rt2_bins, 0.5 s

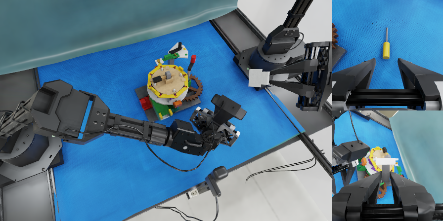R -179 -216 292, 52 82 -25, 70 -24 67, 11. L -154 -153 65, 42 -69 -59, -86 -52 -1, 34. Camera -331 135 646, 42 -20 -89, -39 -92 2

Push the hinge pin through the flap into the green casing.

0 128 128 128 128 128 128 255 127 128 117 128 131 128 118
